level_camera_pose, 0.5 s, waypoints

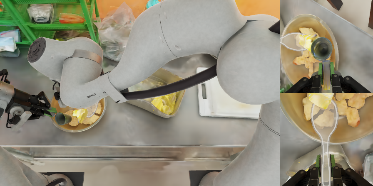R -143 721 369, 30 94 14, -49 3 87, 23. L -343 765 303, 58 82 0, -68 48 -56, 16. Camera 855, 1 89 46, 100 -1 0
R464680342530594514451503587023 L414691326558582500432548444016

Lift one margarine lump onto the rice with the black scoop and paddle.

R471671347533593518453500588000 L413679324557582500431547445000
